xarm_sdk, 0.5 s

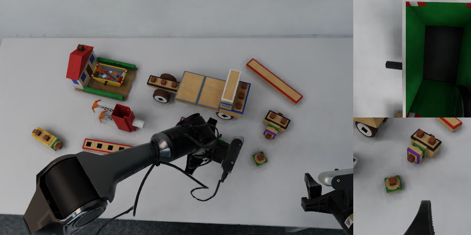R 168 -277 169, 76 10 -64, 14 -99 1, 57. L 266 -27 51, 17 -8 -98, -88 44 -18, 2. Camera 1 -6 849, 41 6 -91, 1 -100 -6
right.set_servo_cartesian([168.3, -276.6, 168.5, 179.1, -50.0, 8.7])
right.set_gripper_position(484)
left.set_servo_cartesian([266.1, -26.5, 51.2, -169.4, 0.4, -116.4])
left.set_gripper_position(20)

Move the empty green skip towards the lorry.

right.set_servo_cartesian([168.2, -276.6, 168.6, 179.1, -50.1, 8.7])
right.set_gripper_position(489)
left.set_servo_cartesian([267.9, -28.0, 49.8, -168.4, -0.1, -116.4])
left.set_gripper_position(0)
